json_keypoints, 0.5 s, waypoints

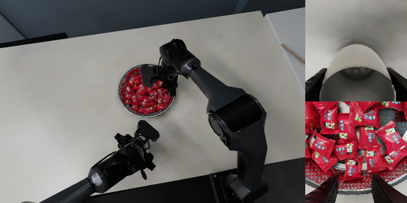R 408 -149 62, 0 0 -100, 100 -3 0, 41. L 173 6 45, 6 -6 -100, -77 -63 -1, 70. Camera 115 -43 760, 31 -5 -95, -18 -98 -1
{"right": {"points": [407.7, -149.1, 181.6, 377.5, -147.8, 61.6, 438.4, -149.4, 61.7]}, "left": {"points": [166.0, 13.5, 164.9, 138.2, -22.0, 45.0, 207.6, 34.7, 45.6]}}

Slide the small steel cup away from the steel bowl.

{"right": {"points": [407.9, -149.4, 181.7, 383.0, -148.4, 61.6, 433.5, -149.7, 61.8]}, "left": {"points": [166.0, 13.2, 164.5, 132.6, -26.9, 44.5, 213.2, 39.0, 45.3]}}
